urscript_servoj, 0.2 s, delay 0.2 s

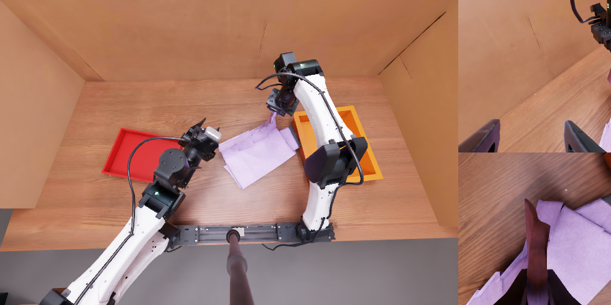R joints 12 127 125 -81 0 40, 447 -162 174, 13 3 -99, -47 -88 -9, 11. L joints -29 55 37 10 -4 24, 318 85 308, 90 -42 -14, -44 -80 -42, 45. Camera 63 32 796, 33 -1 -94, -2 -100 0
servoj([0.2081, 2.2082, 2.1877, -1.4159, -0.0019, 0.6957]) # right
rq_move(223) # right
servoj([-0.5105, 0.9645, 0.6417, 0.1720, -0.0732, 0.4237]) # left
rq_move(130) # left

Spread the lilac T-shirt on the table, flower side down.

servoj([0.2189, 2.0245, 2.2483, -1.3968, 0.0355, 0.3887]) # right
rq_move(255) # right
